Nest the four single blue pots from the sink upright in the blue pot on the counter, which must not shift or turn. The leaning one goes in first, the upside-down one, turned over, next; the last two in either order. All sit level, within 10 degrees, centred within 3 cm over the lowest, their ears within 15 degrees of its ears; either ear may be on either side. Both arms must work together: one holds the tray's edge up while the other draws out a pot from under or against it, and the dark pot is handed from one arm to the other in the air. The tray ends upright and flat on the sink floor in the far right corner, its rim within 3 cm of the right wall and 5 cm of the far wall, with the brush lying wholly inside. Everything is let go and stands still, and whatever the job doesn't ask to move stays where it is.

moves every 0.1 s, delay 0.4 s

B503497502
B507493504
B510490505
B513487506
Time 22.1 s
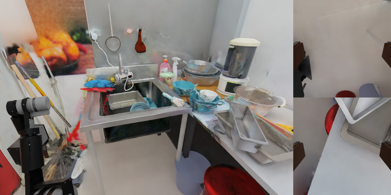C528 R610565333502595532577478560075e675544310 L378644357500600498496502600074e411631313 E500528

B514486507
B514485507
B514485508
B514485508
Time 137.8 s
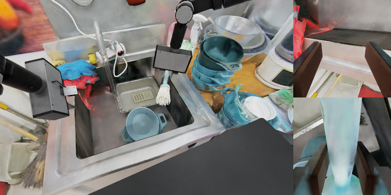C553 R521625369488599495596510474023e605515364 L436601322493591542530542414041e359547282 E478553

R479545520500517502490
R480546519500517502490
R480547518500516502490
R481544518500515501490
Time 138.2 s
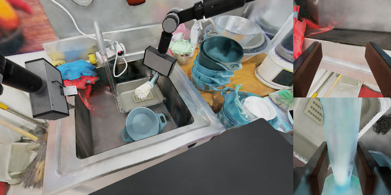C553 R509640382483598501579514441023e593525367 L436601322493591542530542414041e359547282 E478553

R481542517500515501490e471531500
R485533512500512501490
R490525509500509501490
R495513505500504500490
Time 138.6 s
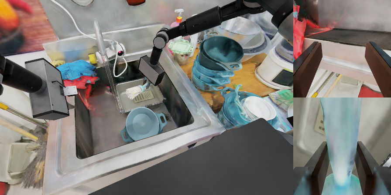C553 R500660391480598506561517422023e582538370 L436601322493591542530542414041e359547282 E478553

R499503500
hold
hold
hold
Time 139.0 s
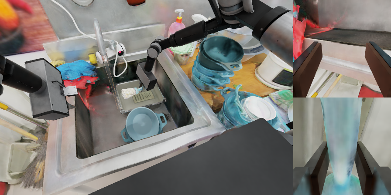C553 R495671395480598509550518415023e574547370 L436601322493591542530542414041e359547282 E478553

R500511499
R501522499
R501530499
R501536499
R501530499
R500522499
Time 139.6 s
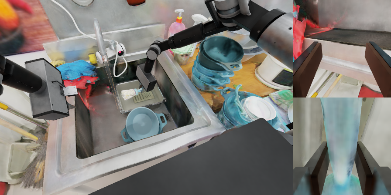C553 R495675395480598509550518415023e573551370 L436601322493591542530542414041e359547282 E478553

R500512499
R500503499
hold
hold
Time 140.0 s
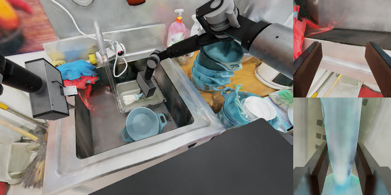C553 R495688395480598509550518415023e571559370 L436601322493591542530542414041e359547282 E478553

R500500500500501501527
R500500500500500501527
R501500501500500500514
hold
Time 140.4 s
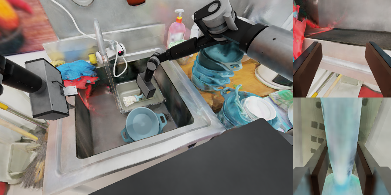C553 R495689395480598509550518415023e571561370 L436601322493591542530542414041e359547282 E478553

hold
hold
R502492499
R503484498
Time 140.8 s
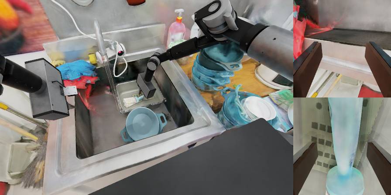C553 R495689395480598509549518415049e571560370 L436601322493591542530542414041e359547282 E478553

R505472498
R508462498
R508457497
R508455496
R508452495
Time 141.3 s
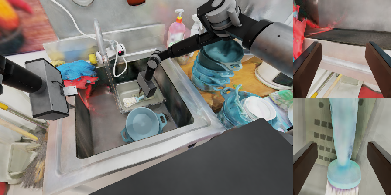C553 R496681394480598509549518415049e574553370 L436601322493591542530542414041e359547282 E478553

R508449494
R508448494
R508449494
R507452494
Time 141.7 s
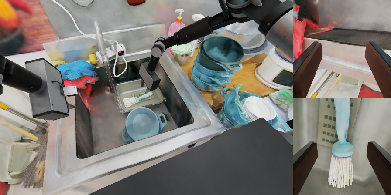C553 R500665392480598509549518415049e579539369 L436601322493591542530542414041e359547282 E478553

R506455494
R505465496
R504475497
R502488499
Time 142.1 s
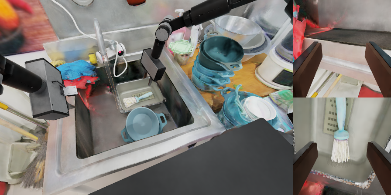C553 R504640388480598509549518415049e587522365 L436601322493591542530542414041e359547282 E478553

R500497500
hold
hold
hold
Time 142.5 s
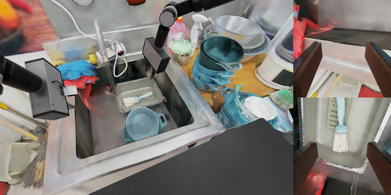C553 R506629387480598509549518415049e591514362 L436601322493591542530542414041e359547282 E478553

hold
hold
hold
hold
